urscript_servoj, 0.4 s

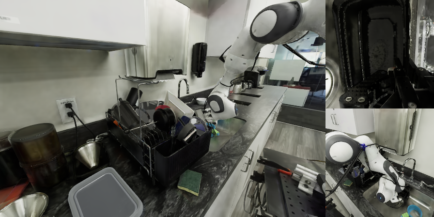R joints -28 51 -3 -105 147 138 -72, 649 -321 -1, 88 -10 -46, 45 -11 88, 13. Camera 305 480 402, 54 -77 -34, -82 -58 -1
servoj([-0.4962, 0.8897, -0.0498, -1.8371, 2.5648, 2.4067, -1.2551])
rq_move(216)

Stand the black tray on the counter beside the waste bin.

servoj([-0.5113, 0.6990, -0.0454, -1.9206, 2.2583, 2.5814, -1.0771])
rq_move(217)
